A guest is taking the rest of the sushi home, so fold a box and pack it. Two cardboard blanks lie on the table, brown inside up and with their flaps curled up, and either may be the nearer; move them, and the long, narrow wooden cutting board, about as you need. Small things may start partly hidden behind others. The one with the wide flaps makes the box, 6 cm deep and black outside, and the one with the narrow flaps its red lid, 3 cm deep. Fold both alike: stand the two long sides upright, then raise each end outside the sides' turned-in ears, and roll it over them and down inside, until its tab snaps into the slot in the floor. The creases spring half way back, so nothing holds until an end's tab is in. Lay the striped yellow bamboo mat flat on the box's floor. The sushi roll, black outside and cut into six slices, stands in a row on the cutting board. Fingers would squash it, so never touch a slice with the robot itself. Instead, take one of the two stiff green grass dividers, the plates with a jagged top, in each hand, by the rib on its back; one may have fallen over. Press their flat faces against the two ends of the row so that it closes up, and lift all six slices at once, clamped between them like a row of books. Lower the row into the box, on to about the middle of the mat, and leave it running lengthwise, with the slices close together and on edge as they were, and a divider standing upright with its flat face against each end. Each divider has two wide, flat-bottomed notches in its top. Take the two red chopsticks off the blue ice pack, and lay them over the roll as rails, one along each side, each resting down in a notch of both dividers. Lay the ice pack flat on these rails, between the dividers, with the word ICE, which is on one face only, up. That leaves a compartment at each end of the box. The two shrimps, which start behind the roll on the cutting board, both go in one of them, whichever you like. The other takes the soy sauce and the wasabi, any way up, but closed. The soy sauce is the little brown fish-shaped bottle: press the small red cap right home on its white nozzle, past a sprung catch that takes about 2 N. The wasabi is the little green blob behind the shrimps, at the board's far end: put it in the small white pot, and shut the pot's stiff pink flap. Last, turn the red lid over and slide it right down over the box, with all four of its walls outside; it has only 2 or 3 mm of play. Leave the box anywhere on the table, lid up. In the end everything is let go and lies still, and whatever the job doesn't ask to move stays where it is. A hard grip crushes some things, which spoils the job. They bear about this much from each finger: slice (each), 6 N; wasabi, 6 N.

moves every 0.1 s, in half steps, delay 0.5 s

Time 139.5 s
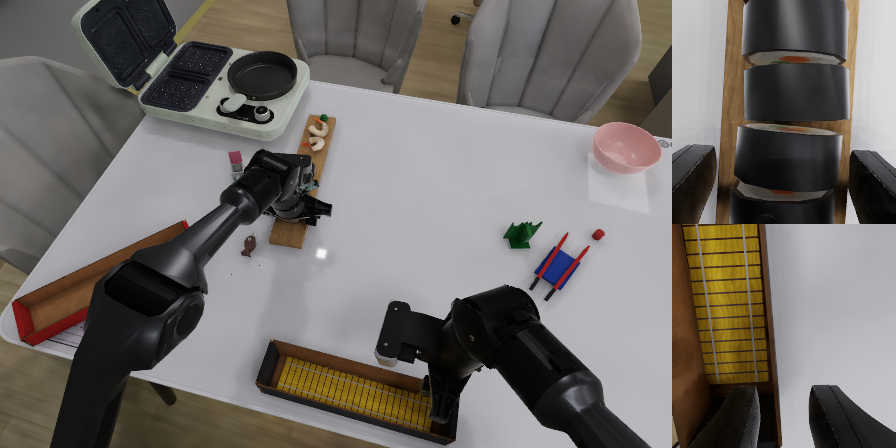C556 R539654291492600504536499593024 L480674366507595529598499478064

R523492565510532510500 L513484495510516498490
R530490567513534511500 L516484490509520496490
R533488572515536511500 L517484484509524496490
R529488563515532511500 L517484486509520496490
R536486566517534511500 L517484484509524496490
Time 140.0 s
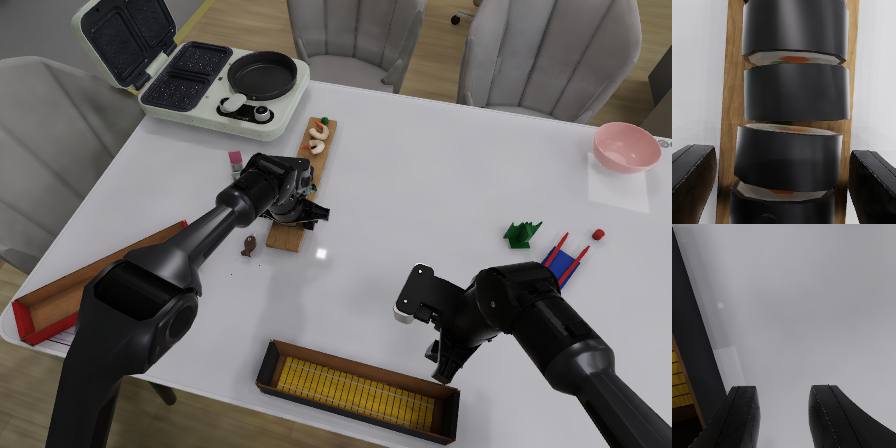C556 R544655302488599511552497585024 L479674364507595529597500475064

R541484571517536512500 L520484479509526496490
R537482563517532511500 L518484481509524496490
R544480566517534511500 L520486479509526496490
R549478569519536512500 L519486477511528495490
R543476564519532510500 L521488483511524493490
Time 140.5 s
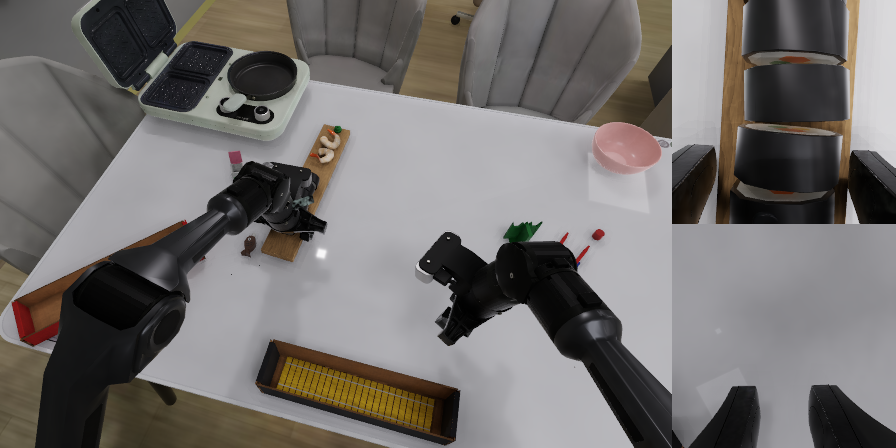C556 R551656313487598518569496572024 L479674359511596527593500464064

R550476567521534512500 L523488483511524493490
R557474569521536512500 L522486481511526493490
R551472562521532510500 L521486485511524493490
R559470562523534509500 L523486484511524493490
R564466563525536511500 L525488484509524494490
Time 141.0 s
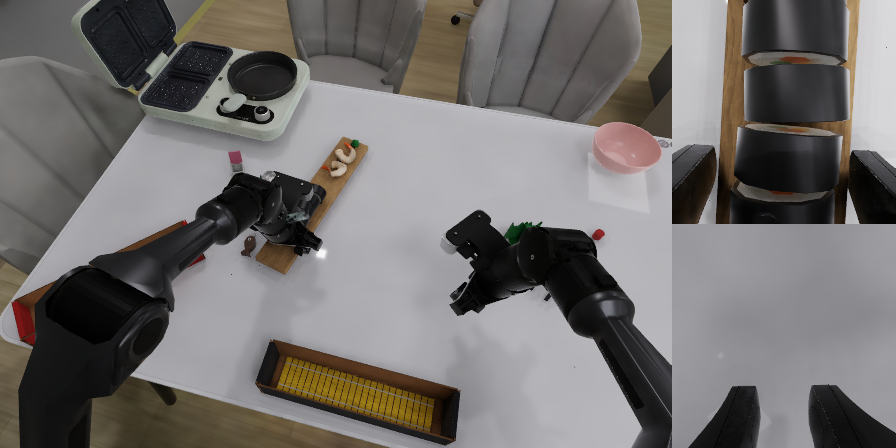C556 R560658323487596525583496556024 L478673352515596524586500449064

R559464560525534511500 L524488486509522494490
R565462561525534511500 L525488484509524494490
R572460562527536508500 L525490482508524492490
R567458559527534508500 L526492486508522492490
R573456557527534508500 L526492486508522492490
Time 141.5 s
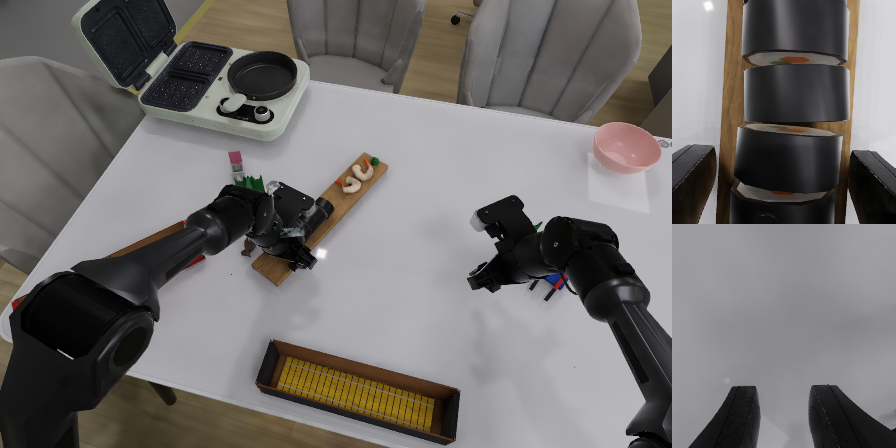C556 R570661331489594533592497538024 L479673345519596521576499435064

R577454558528536508500 L523492484509522494490
R572452555528534508500 L524494486509520494490
R549448544526524504500 L525494482506524492490
R526446531521514501500 L528496477506528492490
R510442526520508499500 L529496473506530492490
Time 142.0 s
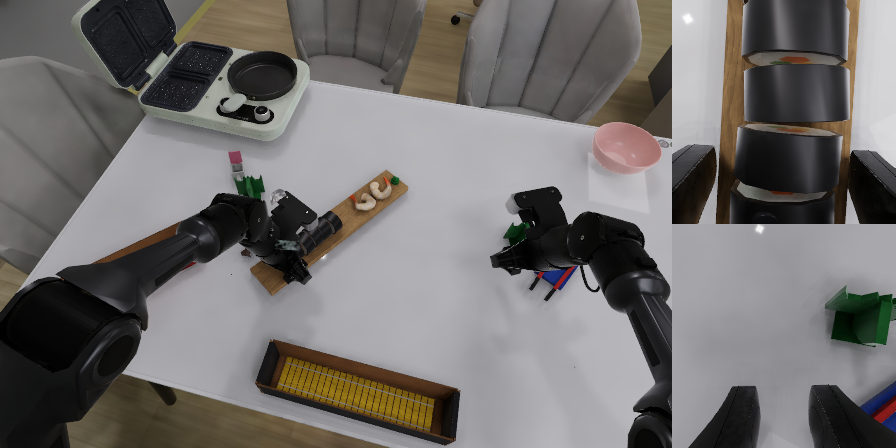C556 R582663339493591540598500518024 L479673340524596517563498423064

R507442523520506499500 L530498471505532495490
R507444523518504500500 L534500470503532495490
R507444523518504500500 L536500467501532496490
R506448519516504498500 L539502464499532494490
R507460513512504499500 L543504462499534494490
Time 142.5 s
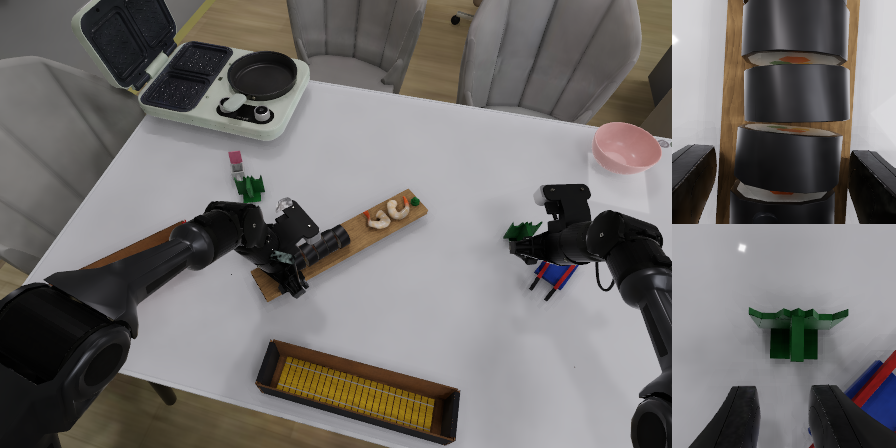C556 R591665343496589545600503503024 L480672335527595514548499412064

R506474507508502498500 L549504462497534495490
R503490503 L553504461497534495490
L557502462497532495490
L562502465497532495490
L564504467495532495490
